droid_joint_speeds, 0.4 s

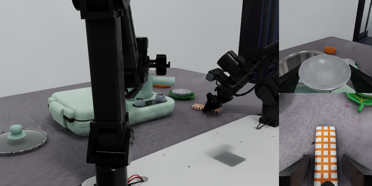R joints 14 40 7 -16 0 -1, 205 -255 13, 62 15 -77, 24 -97 1, 59. L joints -50 86 28 57 -5 1, 286 -12 193, 70 -72 -4, -72 -70 2, 77. Camera -440 593 361, 75 -61 -27, -63 -78 0

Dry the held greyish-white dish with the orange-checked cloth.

[0.02, -0.01, -0.01, 0.01, 0.01, 0.03, 0.76, 0.00, 0.00, 0.00, 0.00, 0.00, 0.00, 0.26]
